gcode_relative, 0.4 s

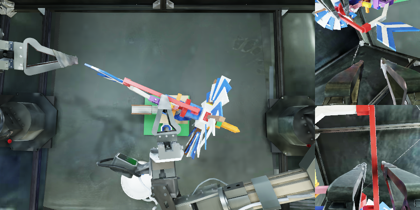R 46 -10 305, 99 13 0, 0 -3 100, 21. L 112 163 361, 1 -81 -58, 31 56 -77, 25. Camera 2 -4 694, 9 2 -100, 1 -100 -2

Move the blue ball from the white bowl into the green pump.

T1 G91 G1 X-6.8 Y-1.1 Z-0.4 A-0.1 B0.0 C0.1 S21.6
